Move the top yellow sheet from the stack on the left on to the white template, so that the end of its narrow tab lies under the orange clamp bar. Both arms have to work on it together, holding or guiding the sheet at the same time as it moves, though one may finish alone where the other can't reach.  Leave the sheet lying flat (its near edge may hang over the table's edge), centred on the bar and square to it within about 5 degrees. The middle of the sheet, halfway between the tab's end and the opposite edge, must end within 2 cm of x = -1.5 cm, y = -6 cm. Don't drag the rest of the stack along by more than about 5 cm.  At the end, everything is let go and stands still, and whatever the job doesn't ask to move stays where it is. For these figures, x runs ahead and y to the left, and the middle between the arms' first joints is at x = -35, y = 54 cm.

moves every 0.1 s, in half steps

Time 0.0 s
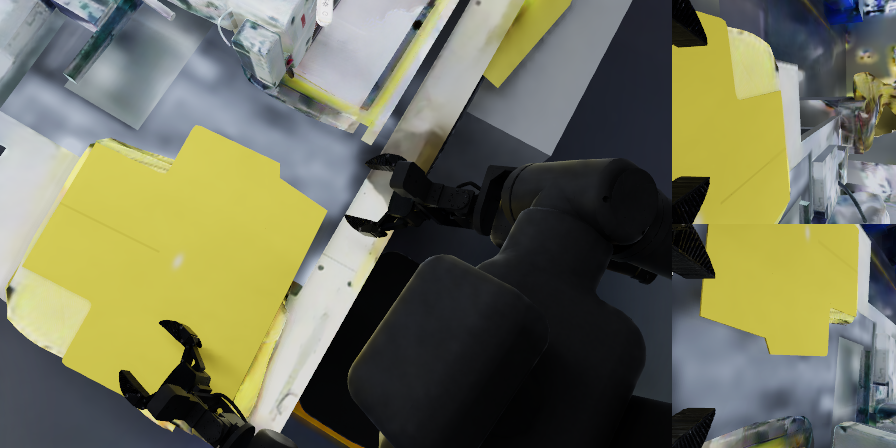C579 R509750317424559528535500594105e630677272 L408754246425531559561496579105e525707164

R499500498506496500460 L514498488505498493460
R497500497511490501460 L528498474511496488460
R496504493517484501460e514490554 L543500458514494483460e525474447
R497506490521482500460e515490561 L552502450517494477460e524466432
R499508490517484498463 L543502464511498482466
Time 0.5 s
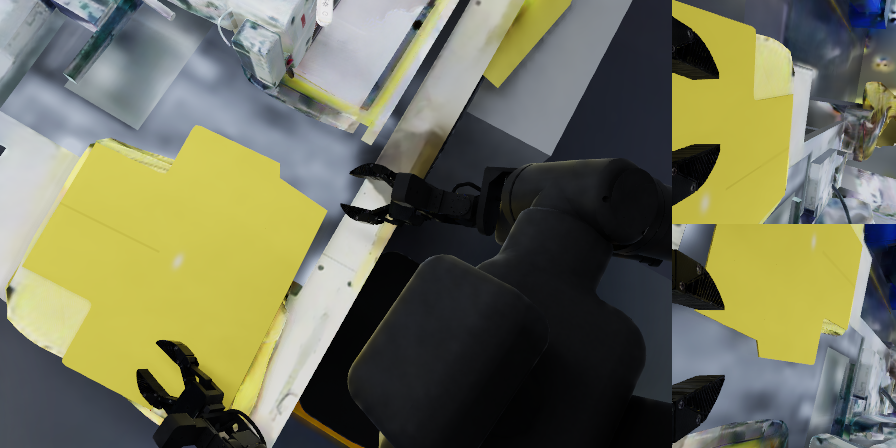C579 R507750317420554528525487596052e632676280 L416753238427534560556479580052e530703155

R498508491517484501474 L543502464511496482477
R496506493523480502486 L549498456517494477488e529464451
R499508493516486500495 L537502463511494482500e512468453
R496508495517486501500 L535502464513496484500
R493508495525480502500 L546498461520494477500
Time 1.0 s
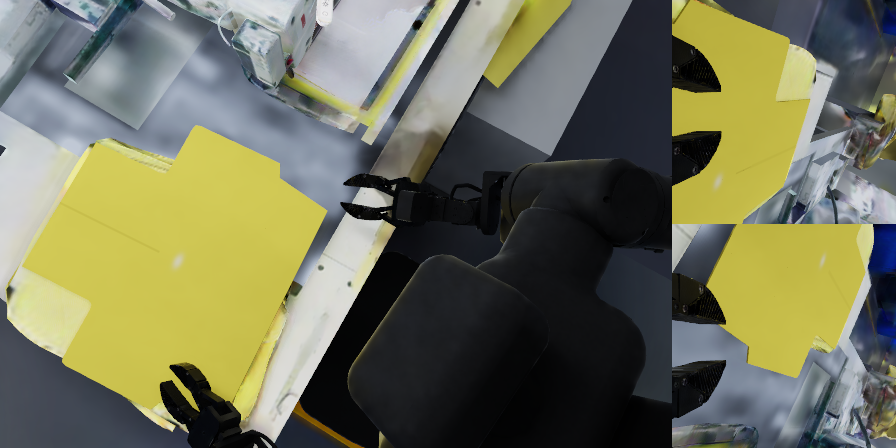C579 R506751315416548525510469595032e633676286 L426753229431538562546458578035e536695146

R495512494527478501500 L551502449521492472500
R496512493527478501500 L549502453521492472500e525456458
R496514493527478501500 L543504455519492473500e516456457
R496516495525478502500 L543504458519492473500
R496516495527476503500 L540504461521492472500
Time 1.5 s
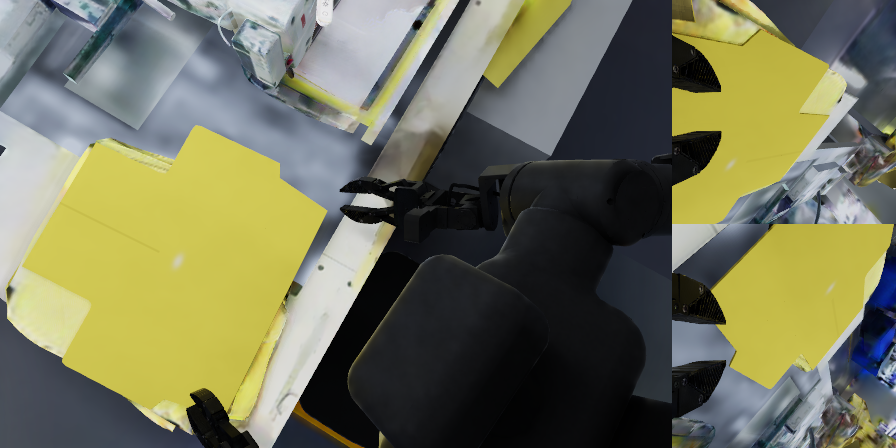C579 R505754314410541518493446584032e631677295 L438753218436542565526433569035e543686138

R496518495528476502500 L537506463521492472500
R497520497527478501500 L534506466522492473500
R496518498527478501500 L531506468522492473500e499468472
R496520498528478502500 L529510470521492472500e494472471
R496522498528478502500 L528510474519494473500
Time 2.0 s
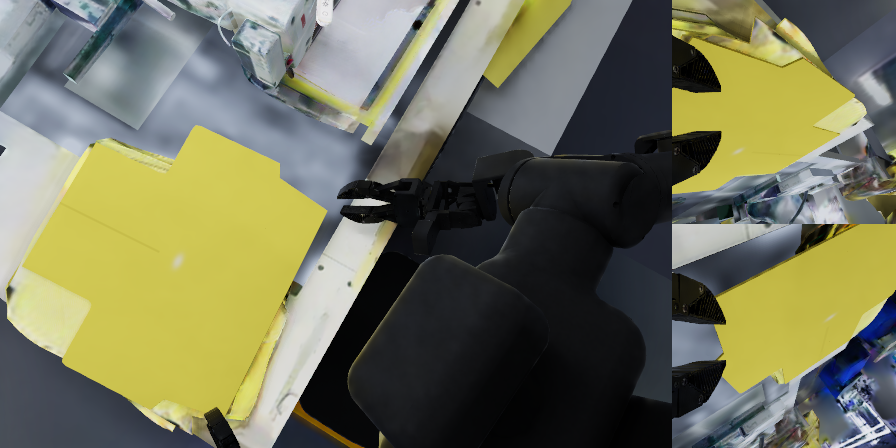C579 R504758313407535509478426564032e628679304 L446754211442543569502416554035e544679133

R497524497527478501500 L525510476521494472500
R497522497527476503500 L520510477521492472500
R499526498527476503500 L516512481519492473500
R498528501527478501500 L515512484521492472500
R497524500524480500500 L510512487519494476500
